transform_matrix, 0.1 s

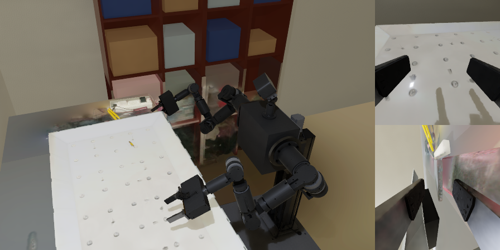R 514 -642 75, 92 17 -35, -34 -6 -94, 40. L 680 323 234, 84 -14 -52, -17 -99 1, 86. Base. Head -17 40. Camera 892 1180 1241, -26 -78 -56, -95 32 0
right matrix: 0.177 -0.343 0.922 0.514 -0.984 -0.056 0.168 -0.642 -0.006 -0.938 -0.348 0.075; gripper: 0.040
left matrix: 0.515 -0.166 0.841 0.680 -0.082 -0.986 -0.144 0.323 0.853 0.006 -0.522 0.234; gripper: 0.086
base: 0.000 0.000 0.000
head: -0.297 0.699

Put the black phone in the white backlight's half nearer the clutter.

right matrix: 0.178 -0.341 0.923 0.520 -0.984 -0.053 0.170 -0.640 -0.009 -0.939 -0.345 0.073
left matrix: 0.515 -0.166 0.841 0.680 -0.082 -0.986 -0.144 0.323 0.853 0.005 -0.522 0.234
